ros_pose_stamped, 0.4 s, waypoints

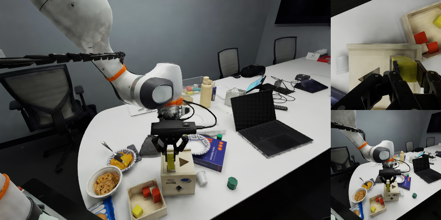R 373 -250 199, -23 -8 -97, -42 91 3, 28. Camera 23 -415 646, 77 38 -51, 42 -91 -5
pose: {position: {x: 0.3734, y: -0.2500, z: 0.1990}, orientation: {x: 0.215, y: -0.969, z: 0.014, w: 0.124}}
gripper: {position: 0.0282}

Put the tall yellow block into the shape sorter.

pose: {position: {x: 0.3744, y: -0.2474, z: 0.1910}, orientation: {x: 0.211, y: -0.971, z: 0.012, w: 0.116}}
gripper: {position: 0.0004}
